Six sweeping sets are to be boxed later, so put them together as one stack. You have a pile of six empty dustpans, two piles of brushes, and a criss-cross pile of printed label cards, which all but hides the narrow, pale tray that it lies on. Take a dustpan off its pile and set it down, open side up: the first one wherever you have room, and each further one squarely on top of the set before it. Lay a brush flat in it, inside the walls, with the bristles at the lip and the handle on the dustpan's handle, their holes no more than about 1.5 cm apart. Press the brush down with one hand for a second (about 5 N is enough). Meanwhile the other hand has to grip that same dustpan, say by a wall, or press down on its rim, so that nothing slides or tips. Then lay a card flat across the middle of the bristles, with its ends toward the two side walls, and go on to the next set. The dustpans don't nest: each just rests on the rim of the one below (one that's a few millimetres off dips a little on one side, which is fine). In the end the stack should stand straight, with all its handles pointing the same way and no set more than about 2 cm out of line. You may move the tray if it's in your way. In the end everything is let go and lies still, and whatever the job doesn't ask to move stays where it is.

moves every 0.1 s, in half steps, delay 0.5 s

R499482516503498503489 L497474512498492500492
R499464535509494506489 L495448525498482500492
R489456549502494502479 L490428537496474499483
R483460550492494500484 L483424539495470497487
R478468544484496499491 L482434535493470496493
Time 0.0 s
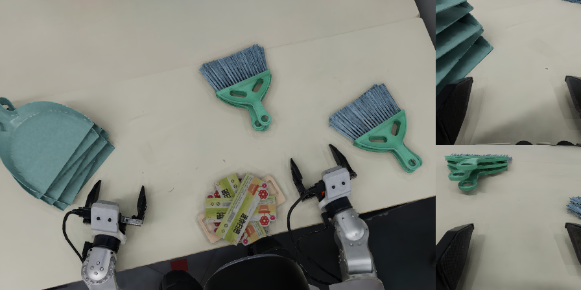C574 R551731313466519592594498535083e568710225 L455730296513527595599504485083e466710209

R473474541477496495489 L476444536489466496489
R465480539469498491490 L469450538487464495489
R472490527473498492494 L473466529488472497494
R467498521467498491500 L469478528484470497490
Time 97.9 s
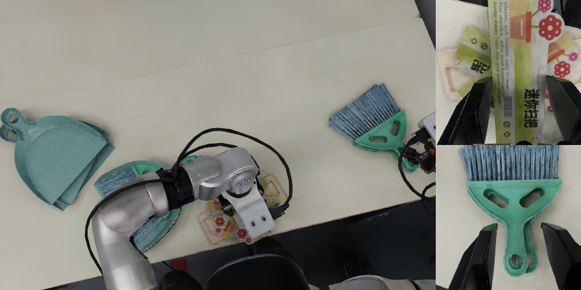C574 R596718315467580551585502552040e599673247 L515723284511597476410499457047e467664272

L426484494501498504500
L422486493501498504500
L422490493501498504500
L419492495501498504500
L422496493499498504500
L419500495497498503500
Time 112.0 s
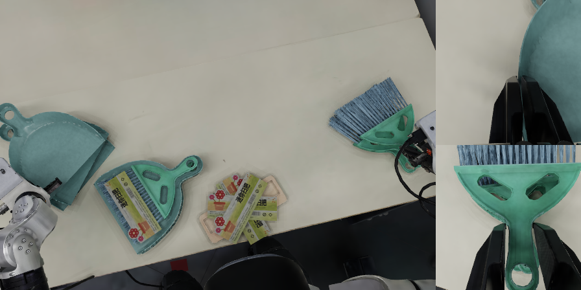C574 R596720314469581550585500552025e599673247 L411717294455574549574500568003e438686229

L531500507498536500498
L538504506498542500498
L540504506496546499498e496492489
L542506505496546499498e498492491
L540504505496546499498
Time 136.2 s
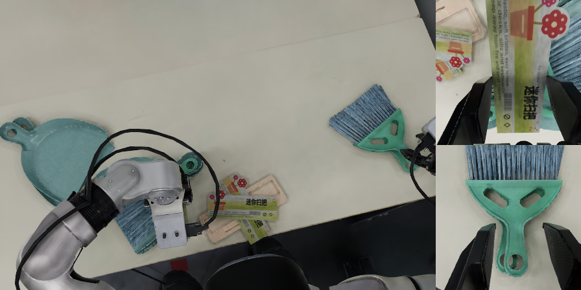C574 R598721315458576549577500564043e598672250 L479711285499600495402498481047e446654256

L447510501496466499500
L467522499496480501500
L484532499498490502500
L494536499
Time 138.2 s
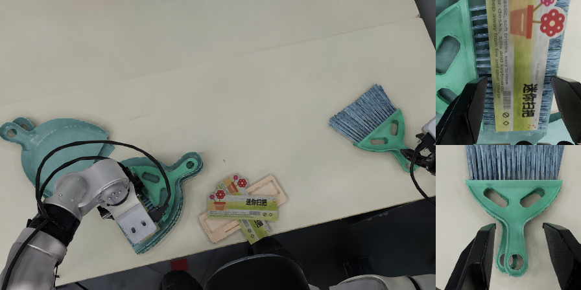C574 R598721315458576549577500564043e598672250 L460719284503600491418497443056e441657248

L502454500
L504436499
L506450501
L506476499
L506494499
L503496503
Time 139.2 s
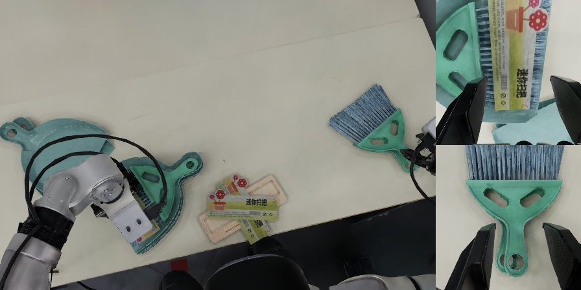C574 R598721315458576549577500564043e598672250 L460711284502600490418496443056e441654246

hold
hold
hold
L489502504500488500500
L480504508500476500500
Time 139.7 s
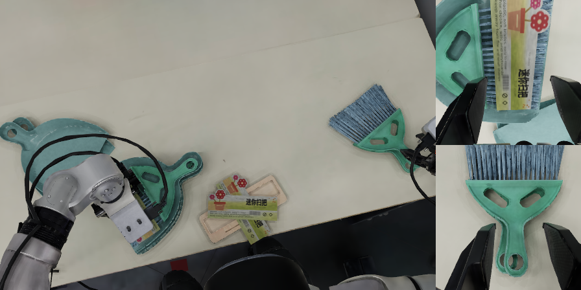C574 R598721315458576549577500564043e598672250 L460711284503600491418497443056e441654246

L469506512500462500500
L463508510498456500500
L461510510498452500494
L461510510496452499494
L461510508496452499495
L461508508496452499500
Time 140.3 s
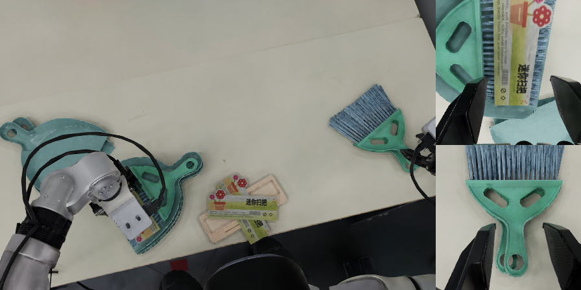C574 R598721315458576549577500564043e598672250 L458710286504600492424498435056e440654246

L463508508498452498500
L461508508498450498500
L464508507498450498500
L464508507498450498500
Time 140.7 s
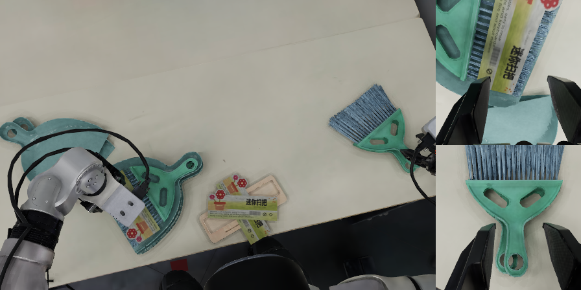C574 R598721315458576549577500564043e598672250 L452711288506600493444498417050e440655245

L466508505497452495494
L466510505497452495494
L466508505499452496494
L468508505499452496500
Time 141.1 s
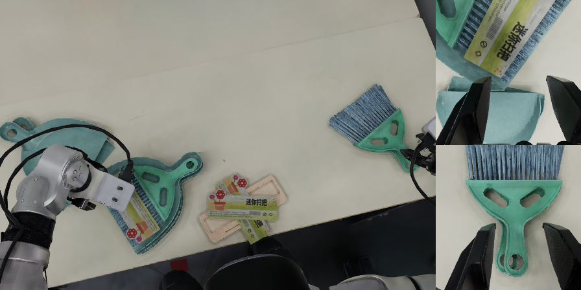C574 R598721315458576549577500564043e598672250 L446712289510599494469498405049e440655245

L468508505499452494500
L469508503499450494500
L470506506501452494500
L472506506501452494500
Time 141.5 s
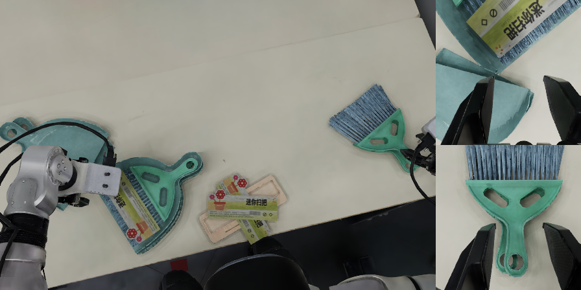C574 R598721315458576549577500564043e598672250 L441713291514599497496498400042e439656245

L471506504501452494495
L472504504503452495495
L474504505503452495495
L472504504503450495500
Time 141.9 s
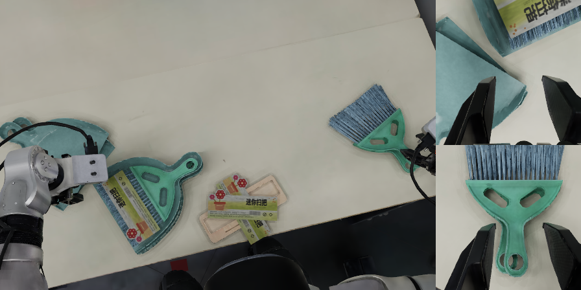C574 R598721315458576549577500564043e598672250 L437714292518598502523498403041e439657245

L472504504505450495500
L473504502505452495500
L473504502505452495500
L477506501506454493500
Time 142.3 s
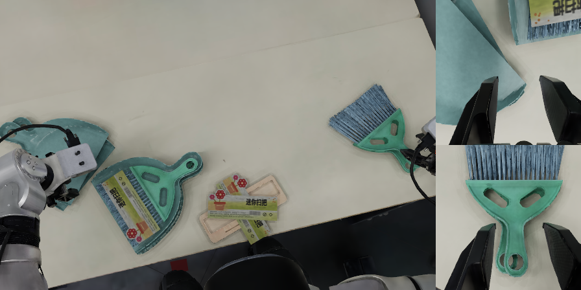C574 R598721315458576549577500564043e598672250 L434715293520597509548498412035e439657244

L475504503507452495494
L475502501509452496494
L477502501509452496500
L480504500507454495500
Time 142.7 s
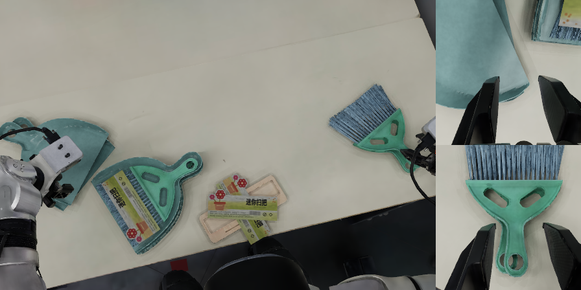C574 R598721315458576549577500564043e598672250 L430715294521596518570498429034e439658243

L482504500509456496500
L480504498509456498500
L482504496509454498500
L484504499509456498500
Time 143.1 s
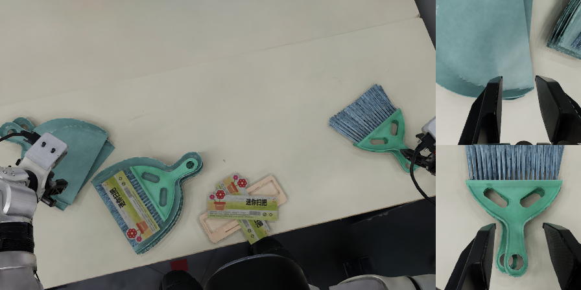C574 R598721315458576549577500564043e598672250 L427715295517594529587499451029e438658242

L484504497511456498500
L484502497513456499500
L486500497512456501500
L488500497512456501500
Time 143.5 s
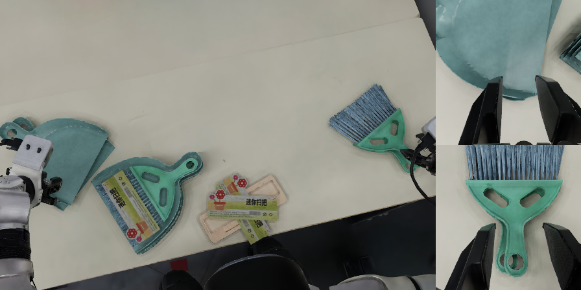C574 R598721315458576549577500564043e598672250 L424716296510592538597500476029e437658240

L488502497512456503500
L488500497514456503500
L490498498514456503500
L489498496514456503500
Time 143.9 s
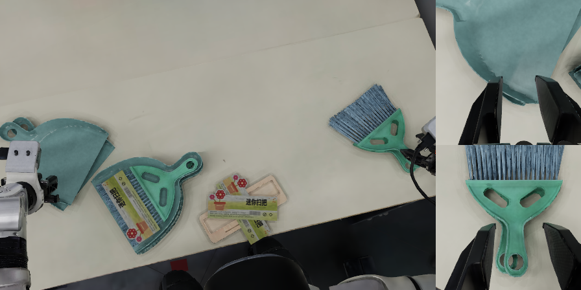C574 R598721315458576549577500564043e598672250 L421716295499589546600500502029e437659236

L490484506519458506500
L492452527528460510500
L482440527529458517500
L477448513525458518500
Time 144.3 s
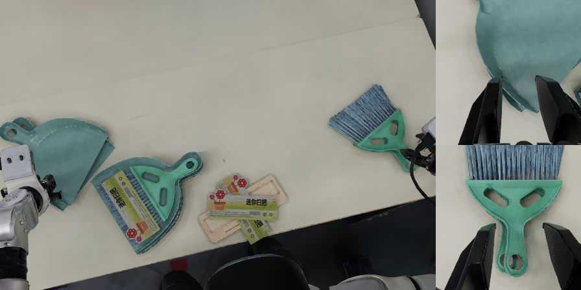C574 R598721315458576549577500564043e598672250 L419718294484586549596501529029e436662233

L474460498518456520500
L481474492517456518500
L484478488514456519500
L488484487513458517500e523554507
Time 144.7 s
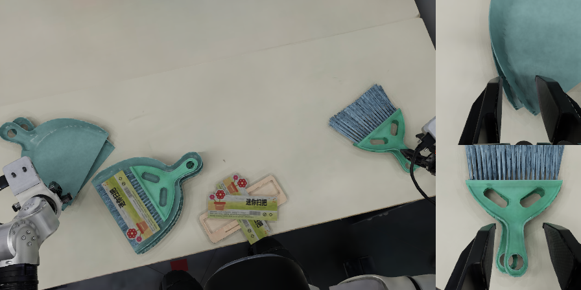C574 R598721315458576549577500564043e598672250 L420722293472583548585498553029e436676229

L490486490511464517500e526552512
L488486487507468516500
L482482488502480517500
L491486494502492511500
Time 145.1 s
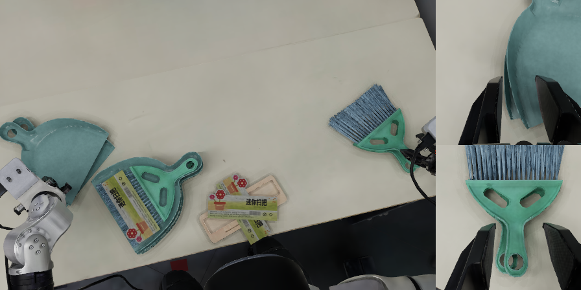C574 R598721315458576549577500564043e598672250 L418719293453576545568499573029e439687229

L496488499500500508500
L498490500501502506500
L498492500501502506500
L498492500501502506500
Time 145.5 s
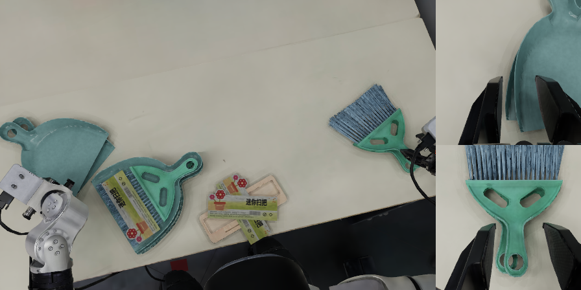C574 R598721315458576549577500564043e598672250 L417718291441572537552498585029e442694230

L498494500501500506500
hold
hold
hold
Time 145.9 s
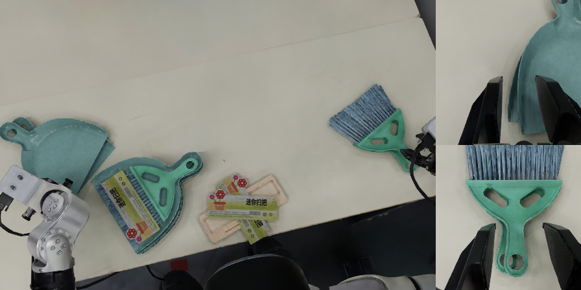C574 R598721315458576549577500564043e598672250 L417718291440571537552499586029e442694230

hold
hold
hold
R498512502 L502526500500504500500
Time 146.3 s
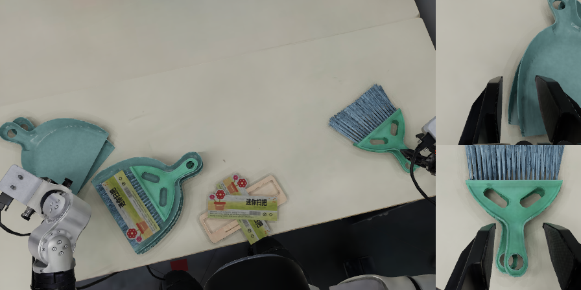C574 R598721315458576549577500564043e598672250 L417717291438569538552499585029e442694230

R494526501498502500500 L503552503498506500500
R496540499 L503558503
R499548496 L498550502
R501542496 L496538499
R503534495 L496530499
R503524495 L498522500
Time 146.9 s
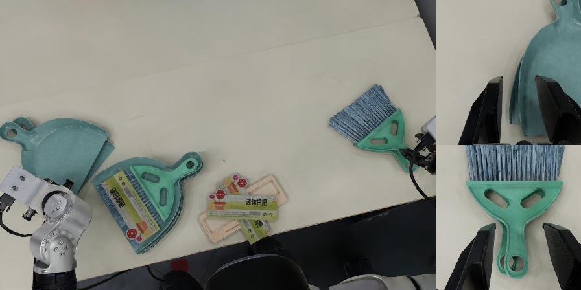C574 R597722316458576550577501564043e598673250 L417721291439569539554500584029e443695229

R503516497 L498516500
R500510498 L500510500
R500506498 L500506500
R498504500498498500466 L500504500500500500471
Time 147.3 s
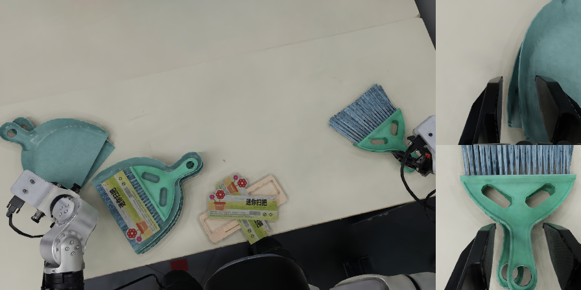C574 R596729316458576549577501564043e598677251 L417728291439569539554501584029e444697228

R498504500498498500466 L500502500500500500471
R498504498498498500479 L500502500500500500485
R501504496498500500485
R501504496498500500485
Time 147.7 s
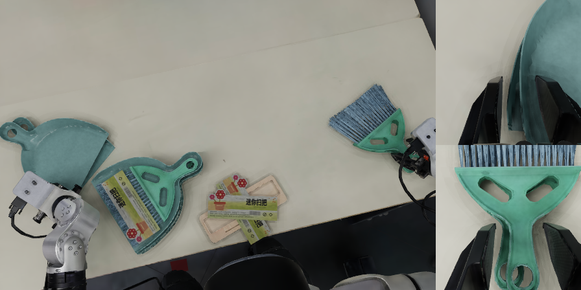C574 R597731316458577549577501564043e597678252 L417730292439569539554501584029e445698228

R501504496500500500485
R501502496
L500500498
R502466498 L500466498
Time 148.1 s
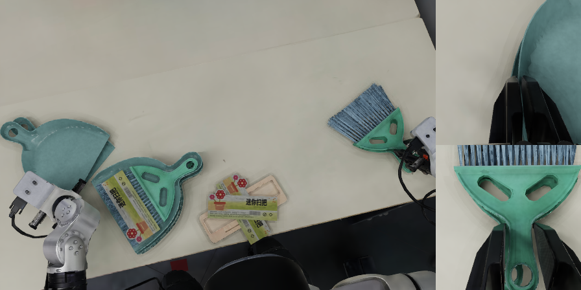C574 R597731316458577549577501564025e597678252 L417730292439569539554501584003e445698228

R502432500 L500432500
R495436505 L502436502e494490511
R484454517507498506490 L503460507e500500508
R487480514507498506490 L502486502
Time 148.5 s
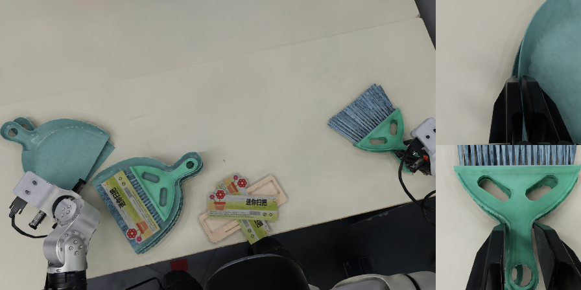C574 R597731316458576549577501564025e597677251 L417730292439569539554500584003e444698228

R494486509 L497488503
R494486511506498501490 L499490504
R496488511 L501490504
R496492507 L501492504
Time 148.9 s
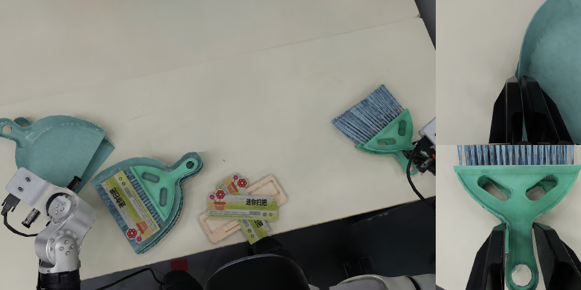C574 R598724314460579547577501563025e598673250 L417723291440570538554501584003e443696229

R499494506 L500494502
R500496502
hold
hold
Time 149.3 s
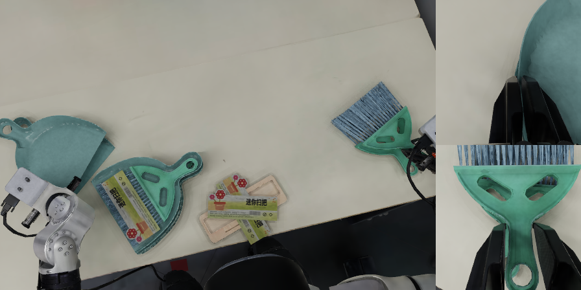C574 R598723315459578547577502564025e598672250 L417722291439570538554501584003e444697229

hold
hold
hold
L504492509500512498498
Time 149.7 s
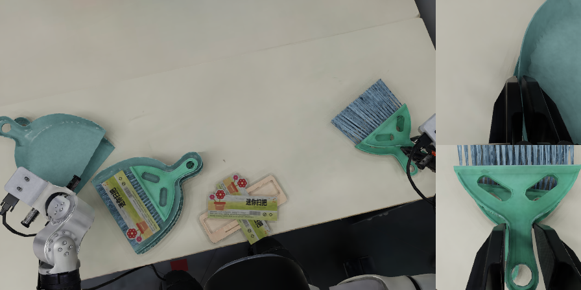C574 R597722315459577548577501564025e598672250 L417721292439569539554501584003e444697229

L510482519498524498498
L517474526499536496498
L521476527497540495498
L524482523495544495498e492482510
L526484524495544495498e493486513
L524486520495544495498
